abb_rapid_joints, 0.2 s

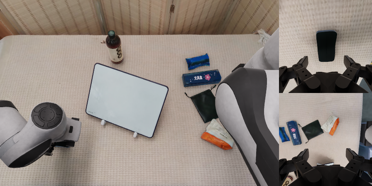R joints -1 -42 0 -153 -1 113 45, 331 -260 316, 2 -1 -100, -100 2 -2, 85. L joints 11 -11 2 -173 59 157 5, 279 326 70, 2 34 -94, -100 6 0, 85. Camera 138 -20 852, 38 3 -92, 2 -100 -2
T_ROB_R: MoveAbsJ [-1.1,-41.7,0.3,-153.3,-0.8,112.8,45.4], vmax, fine, tool0;
T_ROB_R: g_MoveTo 84.9;
T_ROB_L: MoveAbsJ [10.9,-11.4,1.5,-173.5,58.6,156.9,5.1], vmax, fine, tool0;
T_ROB_L: g_MoveTo 84.9;

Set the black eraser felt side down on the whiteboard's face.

T_ROB_L: MoveAbsJ [13.4,-6.4,1.1,-171.8,67.6,159.1,-2.4], vmax, fine, tool0;
